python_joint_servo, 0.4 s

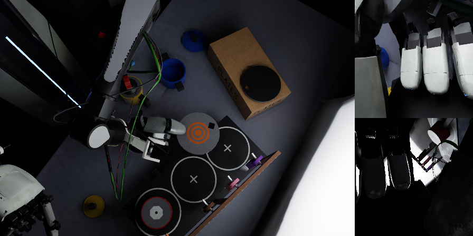R joints -53 -23 7 -122 -74 37, 320 -285 201, 34 5 -94, -93 -14 -34, 90, tips 39 129 71, 43 9 79, 22 74 7, 36 73 -8, 46 74 -26. L joints 18 -109 75 32 95 134, 449 74 118, 34 94 1, -1 1 -100, 8, tips 47 -86 63, 46 -50 66, 24 -71 8, 36 -69 -6, 50 -67 -21. Camera 542 -80 833, -16 23 -96, 82 58 0
right.servo_j([-0.920, -0.399, 0.130, -2.133, -1.292, 0.652])
right.gripper.move(0.090)
right.move_thumb(0.039, 0.129, 0.071)
right.move_index(0.043, 0.009, 0.079)
right.move_middle(0.022, 0.074, 0.007)
right.move_ring(0.036, 0.073, -0.008)
right.move_little(0.046, 0.074, -0.026)
left.servo_j([0.307, -1.902, 1.316, 0.564, 1.656, 2.340])
left.gripper.move(0.008)
left.move_thumb(0.047, -0.086, 0.063)
left.move_index(0.046, -0.050, 0.066)
left.move_middle(0.024, -0.071, 0.008)
left.move_ring(0.036, -0.069, -0.006)
left.move_little(0.050, -0.067, -0.021)

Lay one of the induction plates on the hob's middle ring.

right.gripper.move(0.095)
right.move_index(0.043, 0.010, 0.079)
left.servo_j([0.305, -1.946, 1.291, 0.624, 1.615, 2.455])
left.gripper.move(0.000)
